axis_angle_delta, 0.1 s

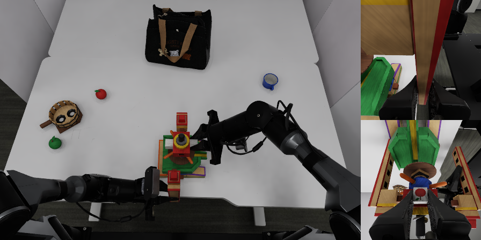R 247 -45 199, -1 65 -76, -100 -2 0, 22. L 122 12 107, 3 -86 -50, -100 -3 0, 15. Camera -3 -9 848, 44 1 -90, 3 -100 0

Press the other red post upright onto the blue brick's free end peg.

right position: 0.6 0.0 -0.1; rotation: -0.63 0.42 0.65 0.6; gripper: 0.0
left position: 0.0 0.0 0.0; rotation: -0.36 -0.62 -0.70 0.1; gripper: 0.0
